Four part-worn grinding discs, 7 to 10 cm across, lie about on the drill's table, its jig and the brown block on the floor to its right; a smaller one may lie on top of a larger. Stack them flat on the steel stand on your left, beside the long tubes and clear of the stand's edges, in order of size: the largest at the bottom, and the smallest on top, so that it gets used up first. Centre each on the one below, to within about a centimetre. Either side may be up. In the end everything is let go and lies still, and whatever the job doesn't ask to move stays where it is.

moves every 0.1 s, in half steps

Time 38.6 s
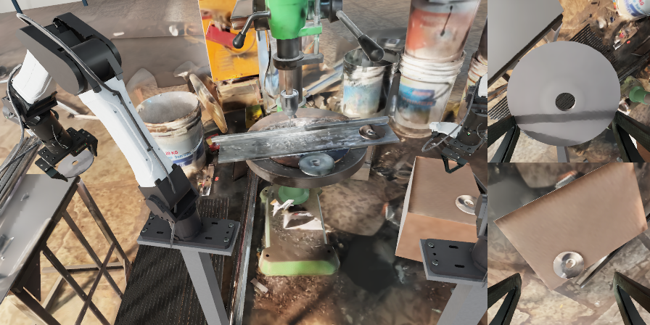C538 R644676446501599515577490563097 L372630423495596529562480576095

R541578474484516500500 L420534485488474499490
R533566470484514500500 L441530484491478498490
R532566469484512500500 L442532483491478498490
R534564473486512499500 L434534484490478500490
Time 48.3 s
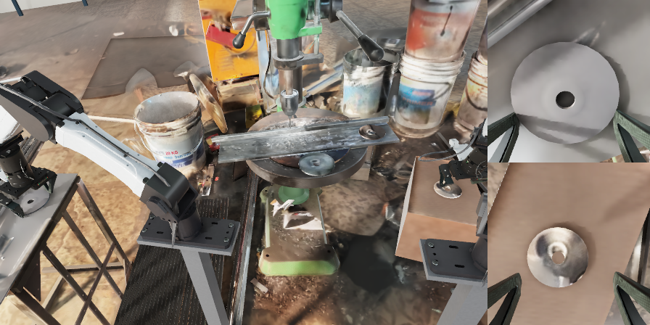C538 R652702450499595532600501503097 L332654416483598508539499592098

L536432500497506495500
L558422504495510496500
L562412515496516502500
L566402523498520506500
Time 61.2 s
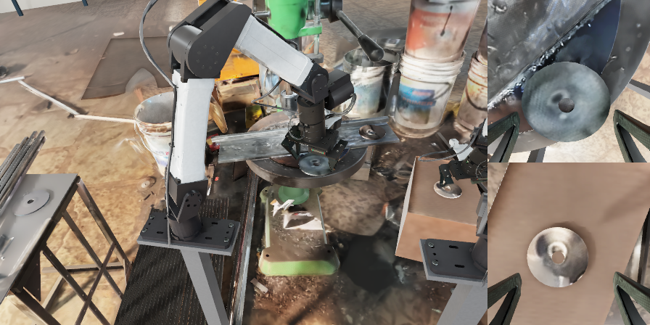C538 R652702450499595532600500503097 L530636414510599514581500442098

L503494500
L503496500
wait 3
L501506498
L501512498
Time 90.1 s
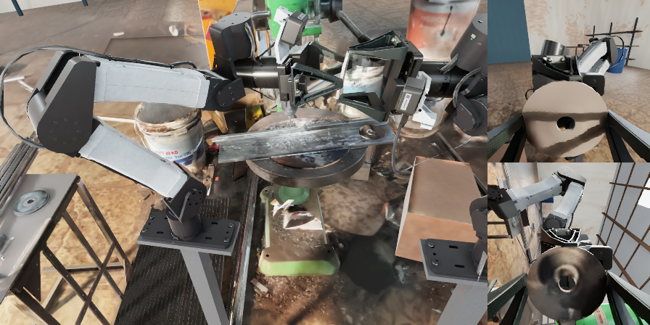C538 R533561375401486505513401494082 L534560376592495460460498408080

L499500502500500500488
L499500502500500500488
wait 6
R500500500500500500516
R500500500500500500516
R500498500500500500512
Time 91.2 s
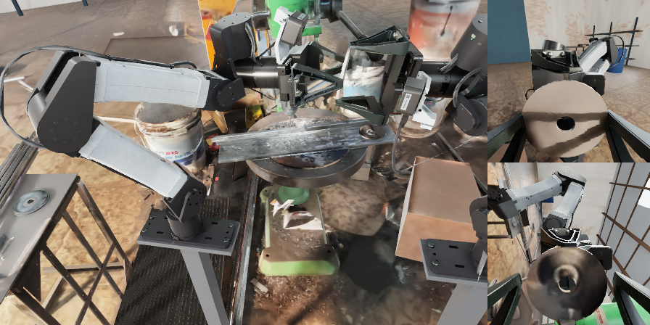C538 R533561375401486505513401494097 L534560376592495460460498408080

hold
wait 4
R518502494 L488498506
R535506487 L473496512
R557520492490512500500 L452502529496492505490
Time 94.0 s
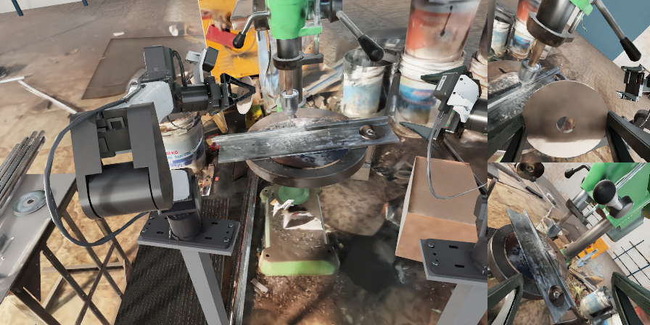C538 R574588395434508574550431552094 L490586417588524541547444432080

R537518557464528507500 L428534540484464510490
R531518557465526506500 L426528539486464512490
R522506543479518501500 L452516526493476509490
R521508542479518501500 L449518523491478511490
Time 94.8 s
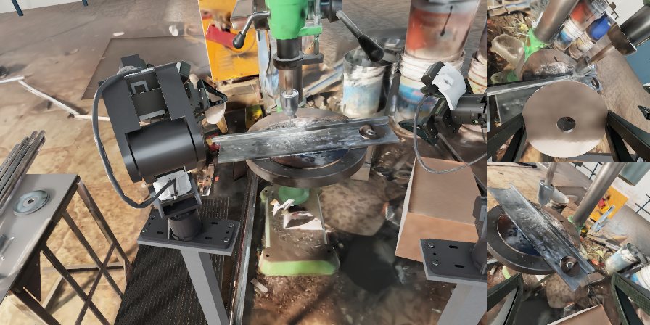C538 R580599408447534578565457563094 L471595426569541560569436465080

R512504540480514500500 L444520517488480509490
R514508541478516498500 L442520516487480510490
R512512543476518499500 L433522514484478510490
R511506541478514498500 L440520512487480507490
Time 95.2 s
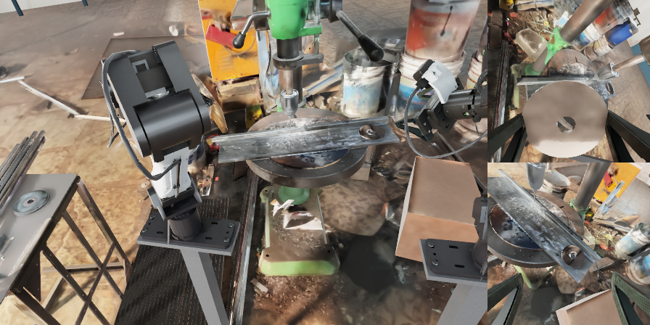C538 R581604413452547574569469565094 L460600429559550563575436482080

R512508543478516498500 L436522511485480509490
R513508545476518499500 L431524507481478508490
R509506543478516498500 L434522507484480508490
R509506543478518498500 L431524504482480506490
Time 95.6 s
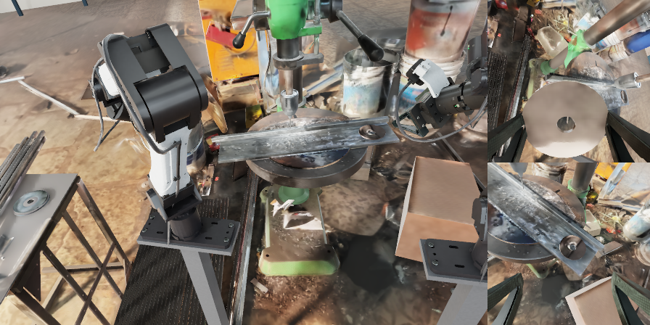C538 R583608418458559569574479564094 L449604430549559564578437498080

R508506545477520497500 L426526503481480508490
R508506545478520498500 L428524502482480506490
R508506545480520497500 L424526499481480508490
R508506545480522497500 L421526497479480507490
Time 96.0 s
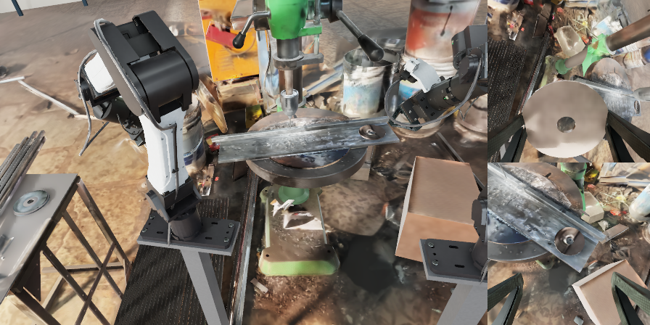C538 R583612423464570562580488559094 L437608431539567563579440515080

R505506545480520497500 L421528497478480506490
R505506545480522497500 L421528494478480506490
R504508544480522497500 L418530491478480506490
R503508545478522496500 L416530490478480506490
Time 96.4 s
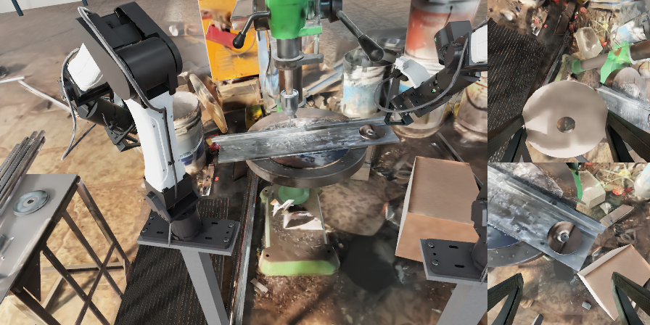C538 R584616428471579554585495552094 L423613431530575558577445531080

R503502535488516496500 L442522490485486503490
R502502537489516494500 L443520488485486503490
R498506534487516495500 L435522489482484504490
R496510540482518494500 L420528488479480504490
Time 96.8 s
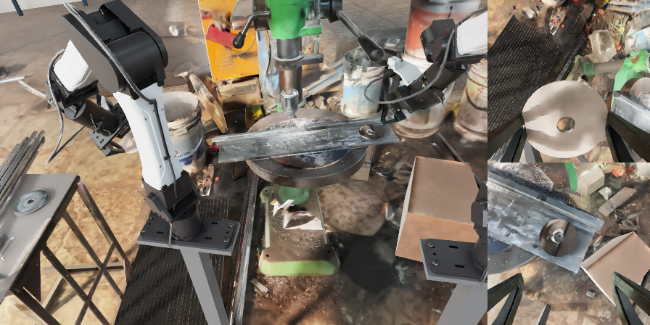C538 R584619432478586547589499545094 L412616430524581554576450542080

R500506533488516496500 L441524487483484502490
R498506534488516496500 L441524484483484502490
R496510535485518493500 L433524485483482502490
R491516541483518492500 L418528484480478502490
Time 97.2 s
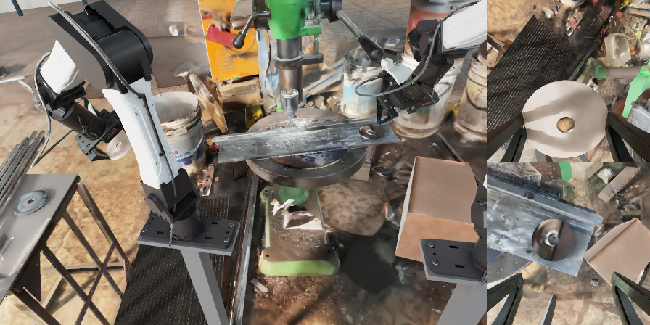C538 R583622435483591538593501538094 L401620429517586548574456552080

R492512532489514494500 L441524484483482499490
R487514533492514494500 L440524483484480500490
R477520533494512495500 L434524484483480502490
R466528537494510495500 L419528480480476502490
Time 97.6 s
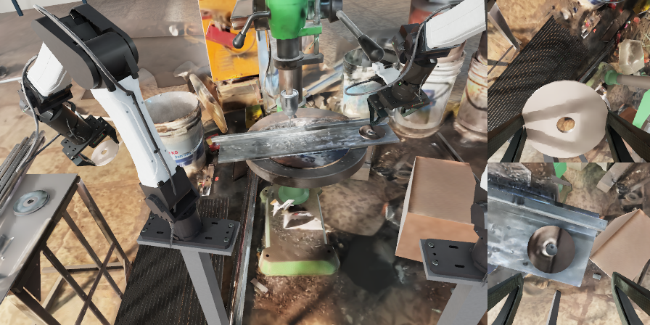C538 R581626439488594533595501532094 L390623428511590542570463561080

R473522527495508496500 L440524483484480500490
R487508520498506496500 L439524480483480502490
R495494516 L434526481483478502490
R498492516 L420530478482476504490
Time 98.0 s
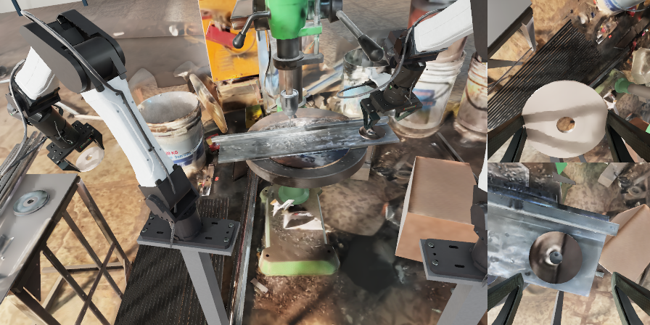C538 R579629440490595530596501529094 L378627426505593536565470569080

R495494513 L442526477484480500490
R495496513 L442528477483480502490
R493494512 L434528477482478504490
R495496509 L421532474481476505490
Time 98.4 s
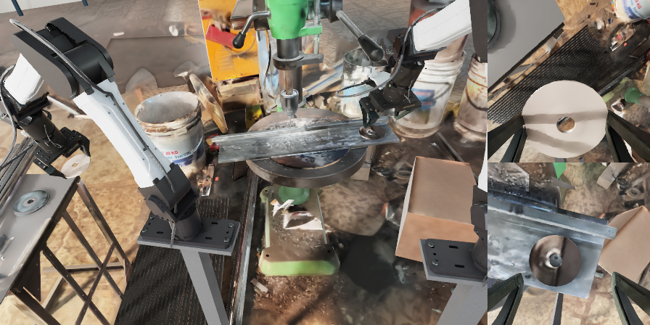C538 R578628441490595531596500529094 L367630425499595530560477576080

R496498505 L441528474485478503490
L441528472483478505490
L434530474483476505490
L424532474482476506490
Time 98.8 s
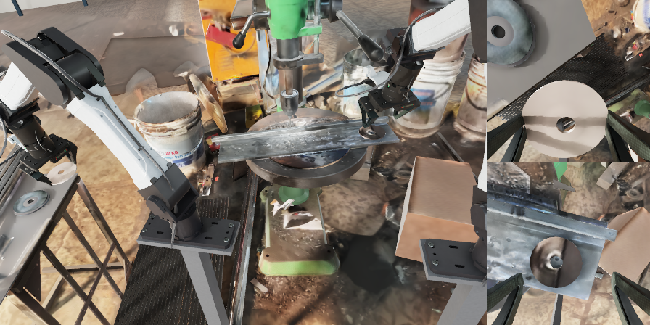C538 R578628442491595531596500529094 L356634423492597523554485583080

L442530470485478503490
L452528470485480503490
L459522475486482502490
L460522476488482503490
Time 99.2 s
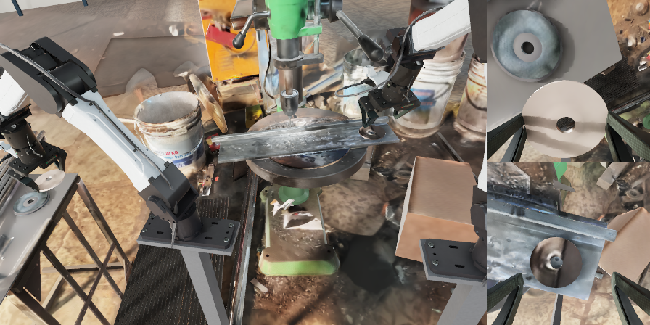C538 R578628442491595531596500529094 L348637420488598517548491587080

L467522477489484501490
L473520476489486501490
L476518479492486501490
L482516481493488499490
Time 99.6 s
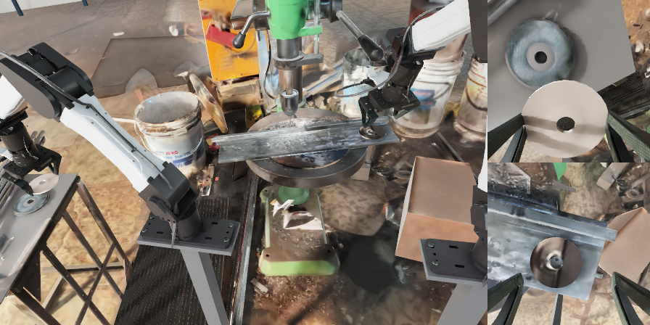C538 R578628442491595531596500529094 L343639419485598513544495590080

L484516482493488499490
L484518482491488498490
L484518482491490498490
L488518483494490498490
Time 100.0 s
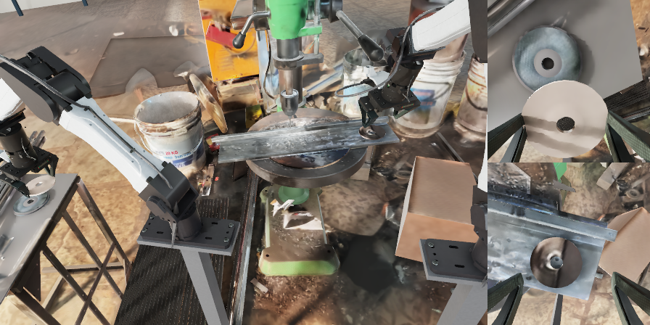C538 R578628442491595531596500529094 L340640419484598510542497591080

L494514482494492498490
L498512483497492498490
L500510487497494498490
L500512487497494498490
L501510488497494498490
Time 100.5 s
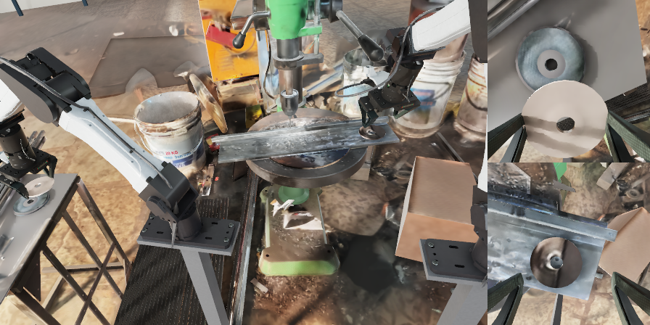C538 R578628442491595531596500529094 L340640418483598509541498591080

L501510488497494498490
L502508491
L502506494
L501504498
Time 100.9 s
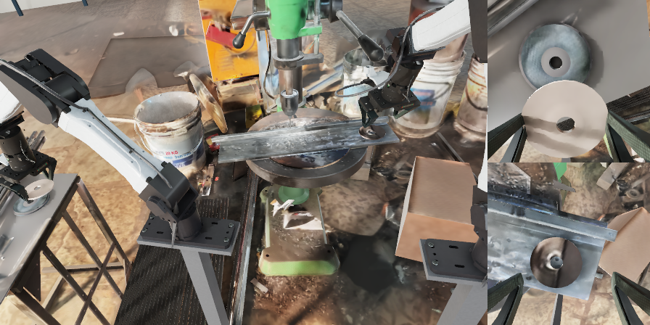C538 R578628442491595531596500529094 L340641417484598508539499592080

hold
hold
hold
hold
R488514503 L472510506
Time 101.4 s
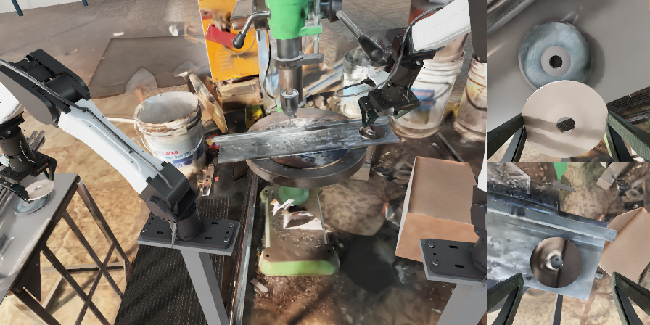C538 R578628442490595531596500529094 L339642417484598508538499592080

R476524504 L450518509
R472530506 L441522510
R483528502 L451524507
R496524499 L458518508
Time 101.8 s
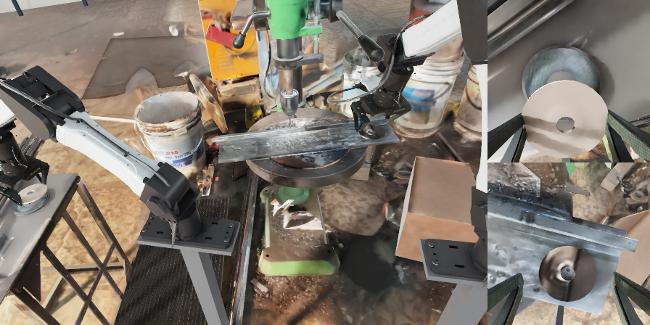C538 R573632443490594532595500530094 L331646418485599507537499593080

R502522497 L465514508
R503522492 L474514507
R504524488 L478510506
R504524485 L485506503
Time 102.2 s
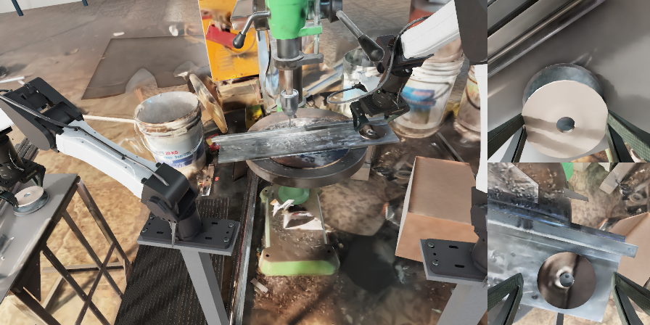C538 R573632445490594533596500530094 L327649419485599507536499593080

R505528484 L490508503
R504532482 L496510502
R504536482 L496514502
R505536481 L496518502
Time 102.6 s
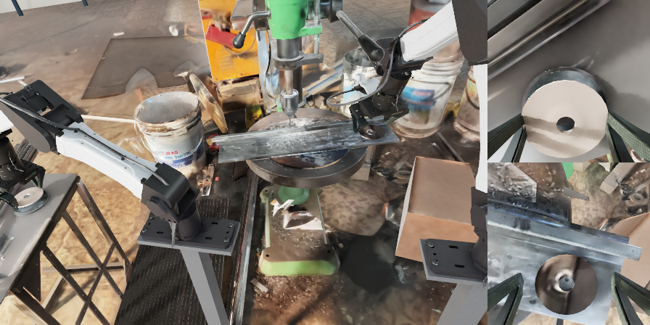C538 R573634445490594533596500530094 L326650419484599507536499593080

R505530481 L498518503
R505524481 L499514502
R504520482 L500510500
R505520484 L499506502
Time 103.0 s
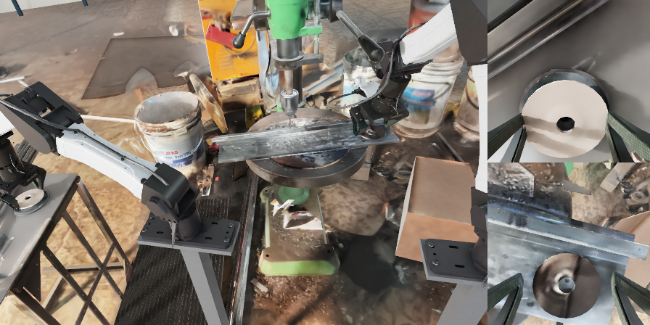C538 R573636444490594533596500529094 L326651419485599507536499593080

R504516485 L499504502
R503512490 L499504502
R501512488 L502506501
R501510488 L503506500
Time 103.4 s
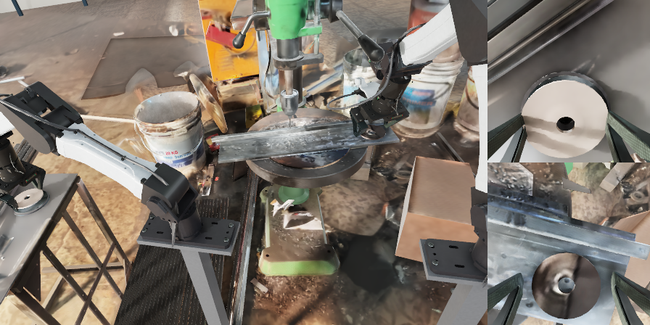C538 R573636444490594533596500529093 L325651419483598508538499593080

R501512488 L506506499
R501510488 L507506498
R501512488 L506506499
R501512488 L504504498
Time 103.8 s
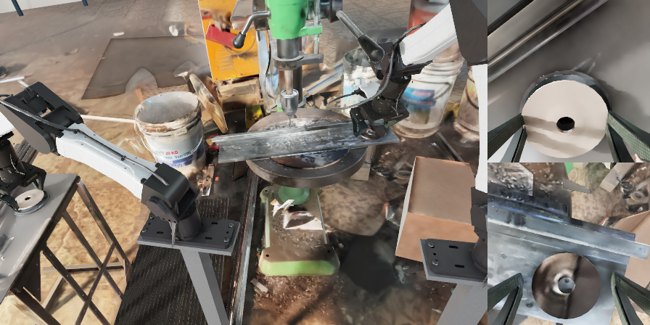C538 R573636444490594533596500529093 L326652419484598507538499592080

R503512487
R501510488
R501512488
R503512487
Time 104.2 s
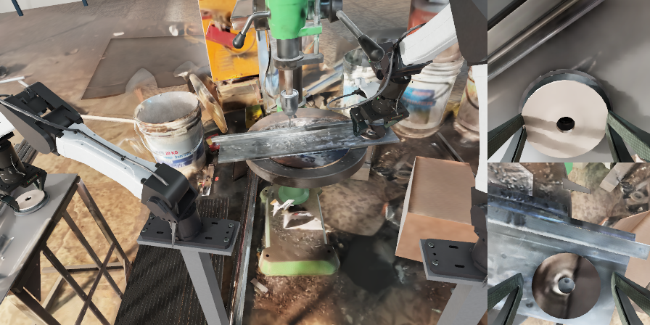C538 R573636444490594533596500529093 L326652419484598507538499592080

R503510490496500499461 L500498500500500500519
R503512487496500499461 L500498500500500500519
R501510488496500499481 L500498500500500500514
R504510488496500499486
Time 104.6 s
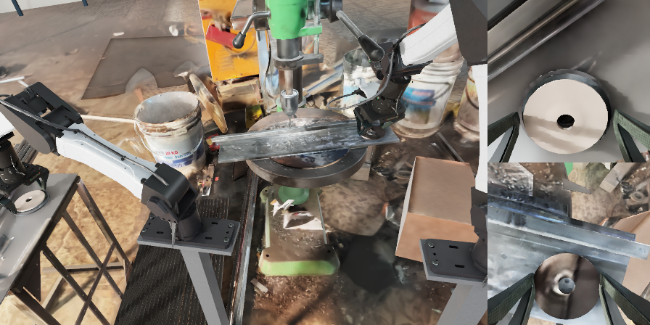C538 R573636444490594533596500529068 L326652419484598507538499592098

R504510488496500499486
R503512487496500499486
R503510490
R501510488
R503510490 L500484500
R503510490 L500470500
R504498485 L511446506503504500500
R505484484 L515420514507506501500
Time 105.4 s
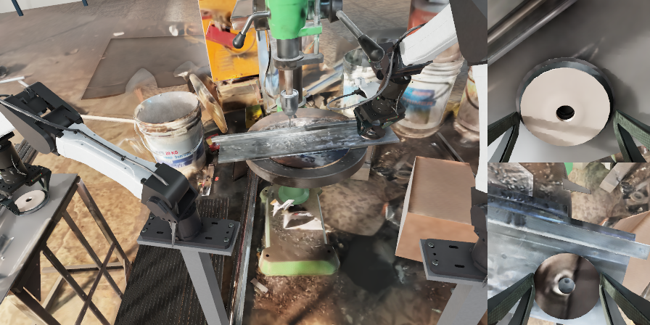C538 R573636444490594533596500529068 L329652418489599505539499592098

R507466475499496502490 L531408525516512500500
R509448472503494505490 L548398535521518499500
R511432473509490507490 L563402542525522497500
R505434491512490507490 L543426536521518499500
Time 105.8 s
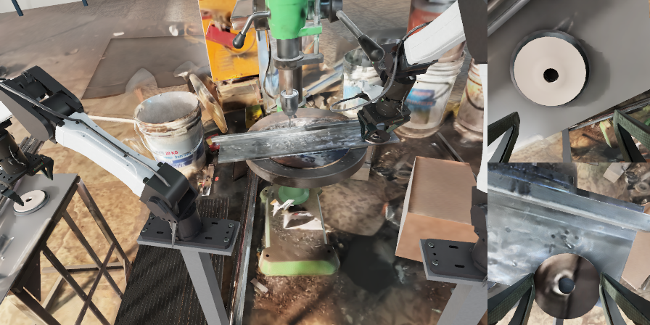C538 R574635437490595529595501531069 L337643418495599512543491590098

R507426498521486512490 L549440538521518496500
R507428491526482515490 L563444542522520494500
R511424483529478518490 L579438545523524493500
R505428494527480514490 L558434546523520500500
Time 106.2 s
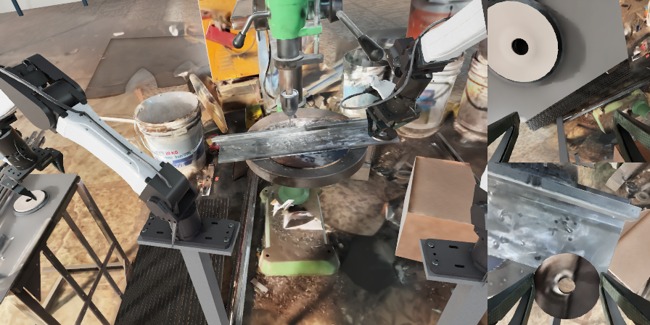C538 R577630433483592534593503536069 L347639420503598519549482585098

R501430493527478514490 L558432546524520501500
R499434489529476515490 L566436542524520499500
R502432481530474516490 L582438541525522494500
R499436492529478512490 L560444540524520499500
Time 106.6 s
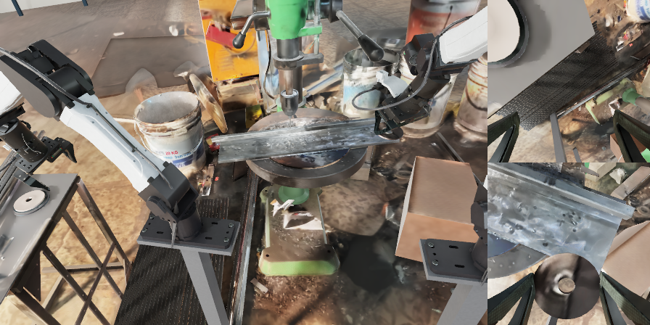C538 R578625429475588540590505544069 L358634423509596527554473580098

R495438491531476512490 L563442539526520500500
R495440486531476512490 L570442537526520500500
R497440478533474513490 L586440537527522498500
R496442489530478511490 L564444538524518501500
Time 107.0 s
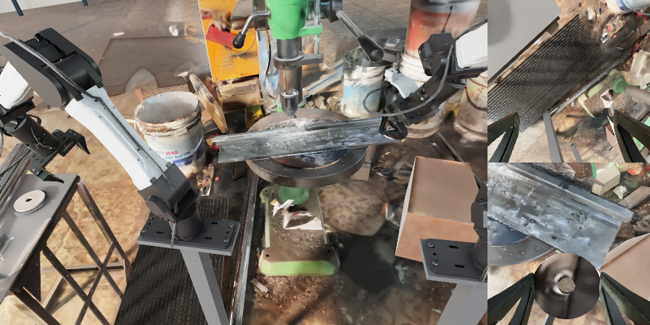C538 R579622424468583546585504552069 L369630426515593534559464573098

R491444488533478510490 L566444536526518500500
R491444485533476510490 L572448534527518498500
R492444478535476510490 L588446534528520497500
R491446488531478509490 L568448533526518500500
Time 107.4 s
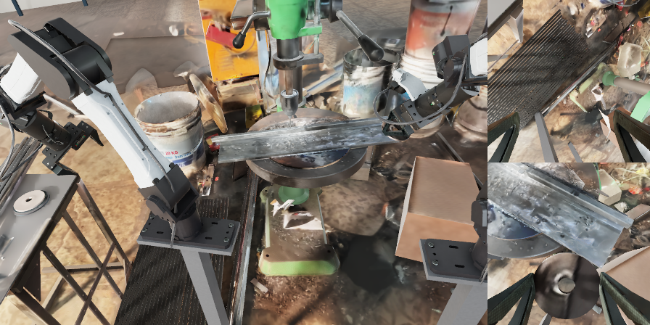C538 R578619420461576552581501559069 L380626428520589541562456565098

R490448487532478508490 L568446533527518501500
R488450486534476509490 L575448531527518501500
R487448477537476508490 L591448530528520499500
R488450486532478508490 L569452532526518500500
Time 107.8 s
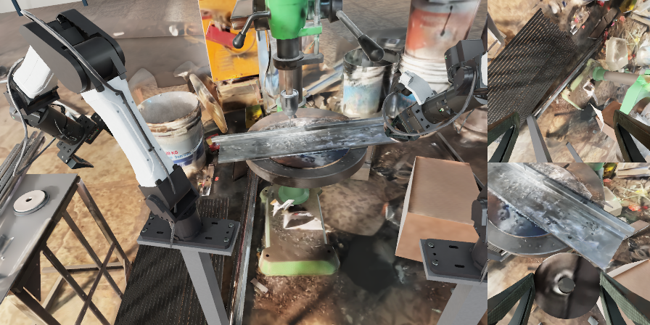C538 R578617416455569556576497565069 L391621430525585547566450556098

R485450486533478506490 L569452529527518501500
R485450483535478504490 L577454525528518499500
R483452476536476506490 L593448524531520499500
R487452485532480505490 L571452526528516499500
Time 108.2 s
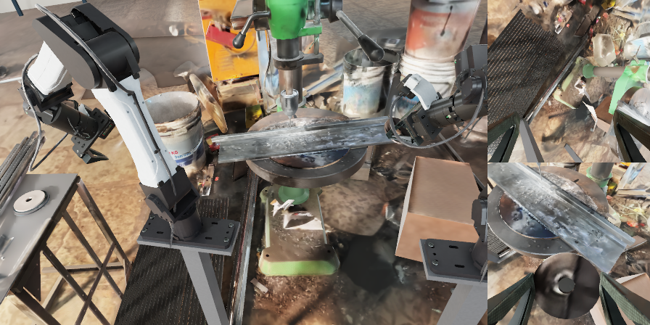C538 R576615413449562560571490570069 L402617431529579553569444546098

R484454485532478505490 L573452524528518499500
R484454482535478504490 L580454522530518498500
R480452477538476504490 L595450521532522498500
R484456482532480505490 L574454520528518499500
